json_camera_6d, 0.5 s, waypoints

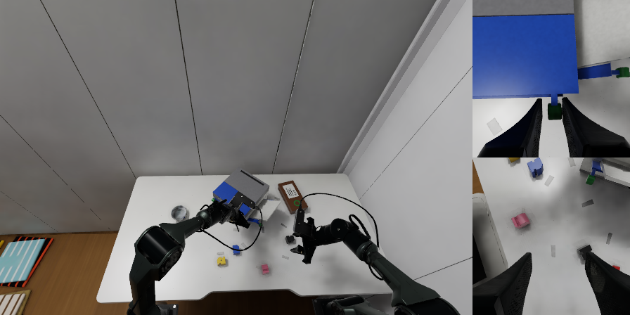R 223 322 814, -46 48 75, 31 -71 64, 58. L 9 252 938, 29 29 91, 79 47 -40, 20. Camera 985, 2 -67 -74
{"right": {"position": [0.223, 0.322, 0.814], "rotation": [-0.832, -0.525, -0.179, 0.307, -0.705, 0.639], "gripper": 0.058}, "left": {"position": [0.009, 0.252, 0.938], "rotation": [0.545, -0.834, 0.090, 0.787, 0.471, -0.399], "gripper": 0.020}}

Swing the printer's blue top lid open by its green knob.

{"right": {"position": [0.223, 0.322, 0.815], "rotation": [-0.833, -0.524, -0.179, 0.306, -0.705, 0.640], "gripper": 0.058}, "left": {"position": [0.009, 0.245, 0.928], "rotation": [0.545, -0.834, 0.090, 0.786, 0.470, -0.402], "gripper": 0.003}}
